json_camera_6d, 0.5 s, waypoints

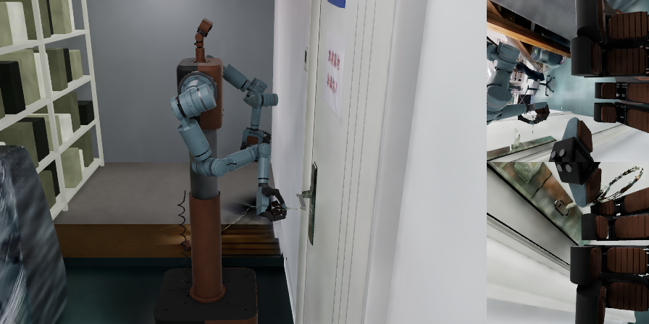R 177 201 1888, 99 15 2, 15 -98 -16, 0, tips -72 -84 96, -69 -99 103, -40 -87 79, -14 -82 62, 5 -92 53. L 64 -30 2299, -9 52 -85, -45 74 50, 21, tips -72 82 100, -70 109 105, -48 123 107, -12 82 61, 8 92 54. Base. Camera 1792, 0 -94 -34
{"right": {"position": [0.177, 0.201, 1.888], "rotation": [0.009, -0.162, 0.987, 0.150, -0.975, -0.161], "gripper": 0.000, "thumb": [-0.072, -0.084, 0.096], "index": [-0.069, -0.099, 0.103], "middle": [-0.040, -0.087, 0.079], "ring": [-0.014, -0.082, 0.062], "little": [0.005, -0.092, 0.053]}, "left": {"position": [0.064, -0.030, 2.299], "rotation": [-0.890, -0.426, -0.163, -0.447, 0.741, 0.501], "gripper": 0.021, "thumb": [-0.072, 0.082, 0.100], "index": [-0.070, 0.109, 0.105], "middle": [-0.048, 0.123, 0.107], "ring": [-0.012, 0.082, 0.061], "little": [0.008, 0.092, 0.054]}, "base": [0.000, 0.000, 0.000]}

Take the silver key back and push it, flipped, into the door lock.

{"right": {"position": [0.207, 0.209, 1.873], "rotation": [0.073, -0.135, 0.988, 0.145, -0.979, -0.144], "gripper": 0.000, "thumb": [-0.072, -0.084, 0.097], "index": [-0.069, -0.099, 0.104], "middle": [-0.039, -0.086, 0.079], "ring": [-0.014, -0.082, 0.062], "little": [0.005, -0.092, 0.053]}, "left": {"position": [0.064, -0.029, 2.299], "rotation": [-0.890, -0.426, -0.164, -0.447, 0.741, 0.501], "gripper": 0.024, "thumb": [-0.072, 0.082, 0.100], "index": [-0.070, 0.109, 0.105], "middle": [-0.048, 0.122, 0.106], "ring": [-0.012, 0.082, 0.061], "little": [0.008, 0.092, 0.053]}, "base": [0.000, 0.000, 0.001]}
